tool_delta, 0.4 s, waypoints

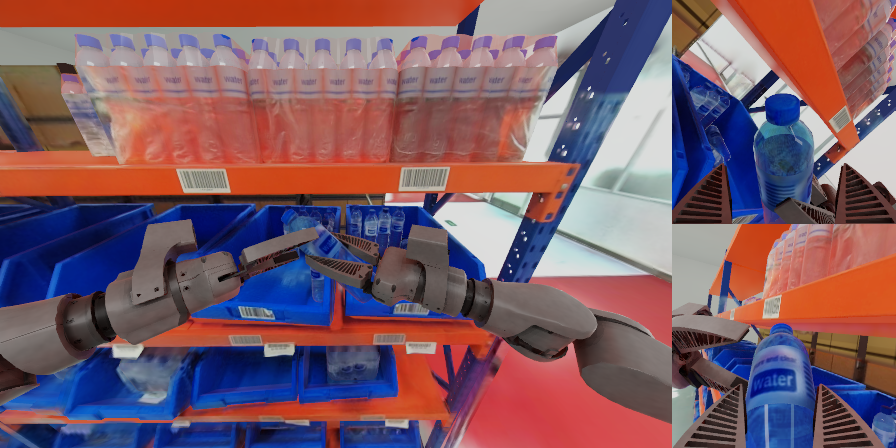R -27 202 326, -90 -7 43, 44 -13 89, 67. L -67 188 310, 79 2 62, 44 -72 -54, 104. Base. Camera 565, 0 41 91, 100 0 0

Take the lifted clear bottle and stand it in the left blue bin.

R516486509500500500461 L511509517500500498498 B500500500
